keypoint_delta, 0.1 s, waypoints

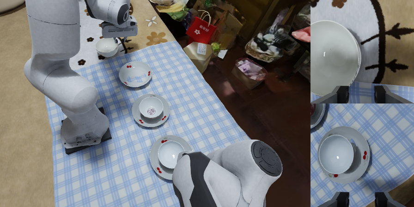R 154 607 93, -22 97 6, 93 23 -30, 31. L -211 678 835, -19 98 -8, 90 21 38, 31. Camera 774, 0 86 51, 100 0 0

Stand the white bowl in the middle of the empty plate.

R499500499506500499497498502 L487501522492498496499499502
